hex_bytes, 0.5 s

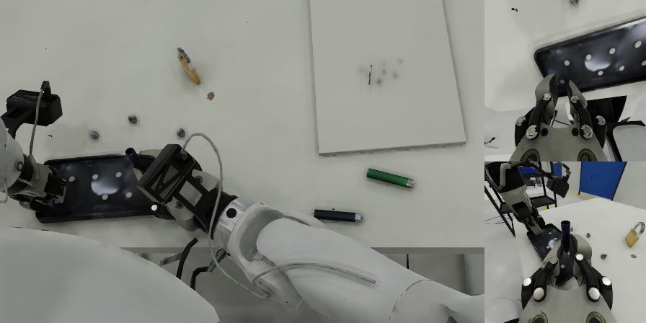R -274 793 423, -81 0 58, 58 0 81, 12. L -419 835 415, 4 98 18, 97 0 -24, 18. Camera 860, -15 87 46, 99 17 0

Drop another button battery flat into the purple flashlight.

800800800800800800FFF8078008487EC802806FFF
